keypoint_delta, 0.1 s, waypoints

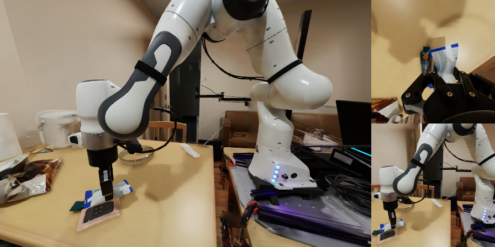R -250 315 340, -3 100 1, 54 3 -84, 47. Camera 388, 0 23 97, 100 -1 0

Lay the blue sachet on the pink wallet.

R466543489520501481493498515
